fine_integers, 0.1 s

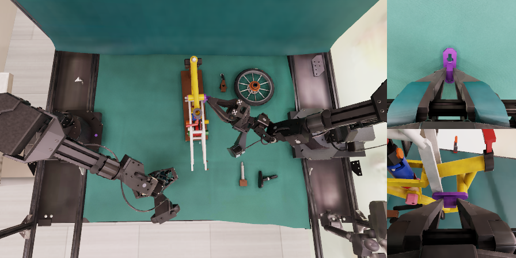R 65 -39 232, 46 89 7, -15 0 99, 19. L -175 142 20, 1 1 -100, -43 90 0, 8. Camera -150 25 793, 22 -2 -97, 0 -100 2
6480,-3883,23190,3187,18551,19274,1921,-17493,14176,1964,-6875,30526,124,807

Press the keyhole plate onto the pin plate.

6480,-3904,23189,3180,18555,19269,0,-17546,14030,2090,-6878,30544,92,0
